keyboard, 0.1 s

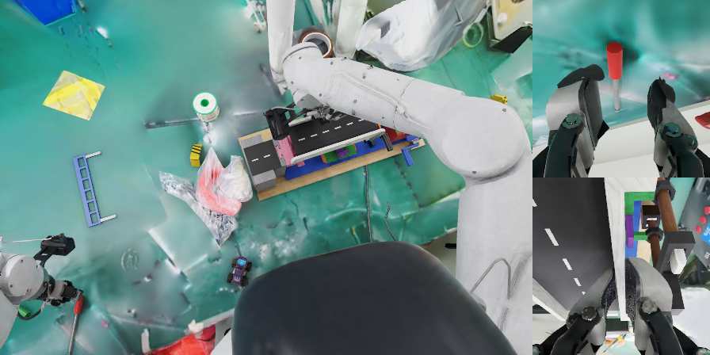R 137 862 356, 24 97 8, -31 0 95, 7. L -489 969 -83, 7 97 -24, 99 -9 -8, 33. Camera 1044, 0 98 22, 100 0 0

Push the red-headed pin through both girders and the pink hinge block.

R> x7 L> a1 s1
